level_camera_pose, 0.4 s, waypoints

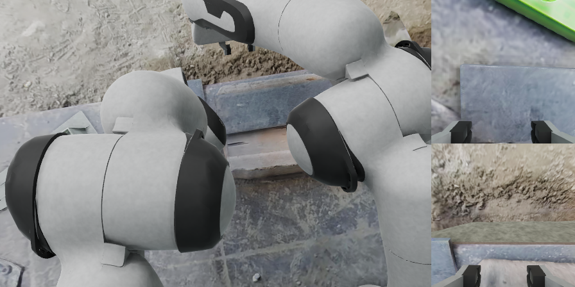R 53 971 524, 6 93 -37, 99 0 17, 40. L -55 1019 364, 19 97 16, -22 -12 97, 50. Camera 1059, 0 96 30, 100 0 0
R513743381506593463599500517040 L486755341519597516478488597050

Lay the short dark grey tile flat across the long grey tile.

R498749379506591459599500514040 L485753335518596522482481597051
